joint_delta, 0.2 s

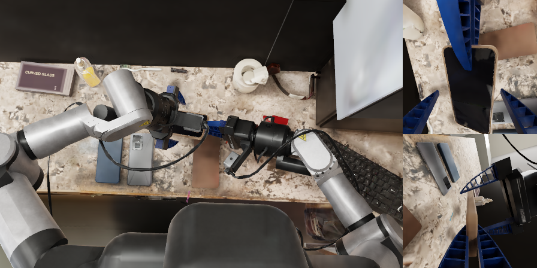R joints -18 -34 32 -88 69 -44 -79, 353 18 141, 19 93 -30, 27 24 93, 11. L joints -57 53 -59 -105 -108 -68 -49, 365 81 131, 6 -32 -95, -98 16 -12, 101. Camera 133 9 1164, 19 1 -98, 3 -100 0

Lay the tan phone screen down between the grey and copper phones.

R481474535494470526749489 L498507504493505496497501
